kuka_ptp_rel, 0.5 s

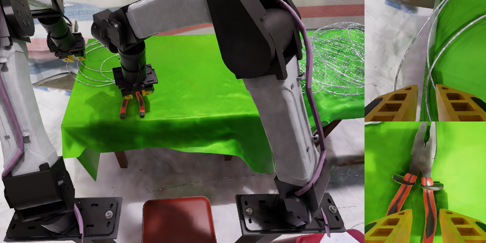R joints 49 125 98 -49 8 32, 323 114 35, 25 9 -97, 28 -96 -1, 29. L joints 12 128 98 -37 1 0, 505 336 26, 37 6 -93, 20 -98 2, 19. Camera -136 12 473, 63 -4 -78, -3 -100 3

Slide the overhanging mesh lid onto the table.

R: PTP_REL {A1 -4.26, A2 -6.49, A3 -1.26, A4 -4.98, A5 -1.59, A6 -6.50}
R: GRIP(30.1)
L: GRIP(19.6)
